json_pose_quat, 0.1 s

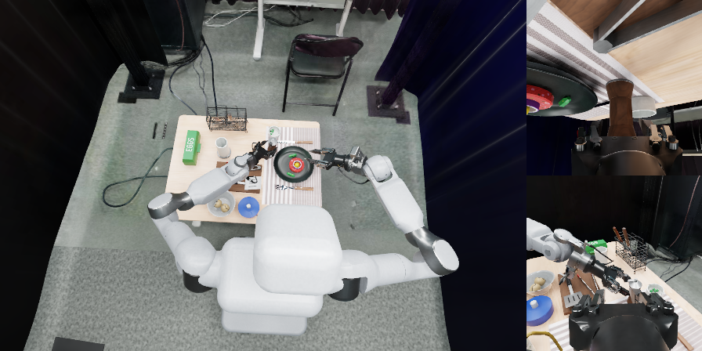R 492 -151 266, 35 81 -48, 92 -40 0, 39. L 636 6 71, 71 -50 -50, 58 82 0, 60. Camera -21 28 1351, 35 1 -94, 5 -100 1
{"right": {"position": [0.492, -0.151, 0.266], "rotation": [0.282, -0.720, -0.469, -0.428], "gripper": 0.039}, "left": {"position": [0.636, 0.006, 0.071], "rotation": [0.476, 0.262, 0.825, -0.153], "gripper": 0.060}}

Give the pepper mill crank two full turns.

{"right": {"rotation": [0.283, -0.719, -0.469, -0.428], "gripper": 0.040}, "left": {"position": [0.615, 0.021, 0.094], "rotation": [0.477, 0.261, 0.825, -0.154]}}
